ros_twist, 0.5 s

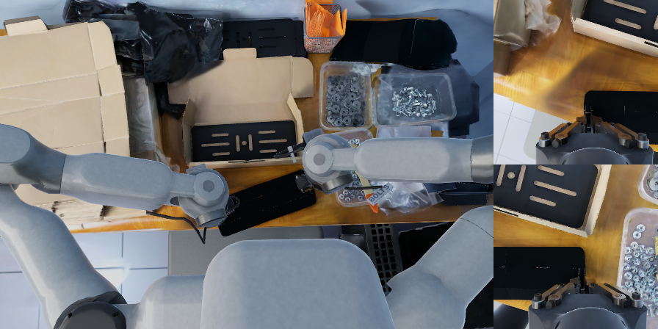R 297 -160 38, 1 0 -100, 33 -94 0, 9. L 230 72 41, 0 0 -100, 34 -94 0, 9. Camera 91 1 1241, 21 0 -98, -2 -100 0

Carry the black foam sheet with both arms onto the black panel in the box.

right_twist: {linear: {x: 0.027, y: 0.028, z: 0.134}, angular: {x: 0.02, y: -0.07, z: -0.25}}
right_gripper: {position: 0.000}
left_twist: {linear: {x: 0.086, y: 0.035, z: 0.135}, angular: {x: 0.02, y: -0.08, z: -0.26}}
left_gripper: {position: 0.000}
